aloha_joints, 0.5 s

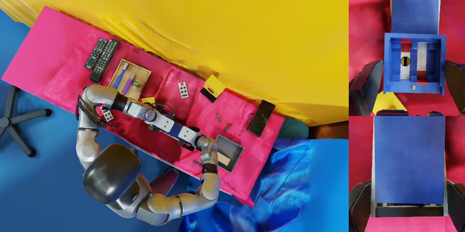R joints -66 -47 72 22 26 0 56, 265 -71 17, -11 57 -81, 99 16 -2, 66. L joints -95 55 -89 -20 -75 54 -7, 245 43 72, 11 -34 -93, -99 -16 -6, 64. Camera 184 -74 1131, 11 8 -99, 62 -78 0
[-1.661, 0.964, -1.555, -0.347, -1.304, 0.939, -0.118, 0.78, -1.145, -0.825, 1.260, 0.389, 0.454, -0.005, 0.978, 0.81]

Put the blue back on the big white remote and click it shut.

[-1.661, 0.953, -1.557, -0.292, -1.295, 0.928, -0.187, 0.28, -1.145, -0.825, 1.260, 0.389, 0.454, -0.005, 0.980, 0.31]
